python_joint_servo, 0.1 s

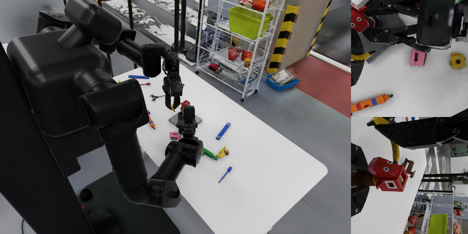R joints -2 -23 30 -93 -13 3 23, 458 19 63, 59 77 -25, 79 -61 -1, 22. L joints -68 28 -88 -113 -27 55 -91, 390 42 119, 1 2 -100, -86 50 1, 7. Camera -163 -689 924, 45 57 -69, 79 -61 1
right.servo_j([-0.043, -0.394, 0.526, -1.628, -0.225, 0.050, 0.403])
right.gripper.move(0.022)
left.servo_j([-1.193, 0.485, -1.542, -1.976, -0.479, 0.956, -1.589])
left.gripper.move(0.007)

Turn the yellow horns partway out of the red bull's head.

right.servo_j([-0.041, -0.398, 0.522, -1.635, -0.223, 0.059, 0.395])
right.gripper.move(0.000)
left.servo_j([-1.222, 0.445, -1.577, -1.972, -0.464, 1.090, -1.576])
left.gripper.move(0.000)
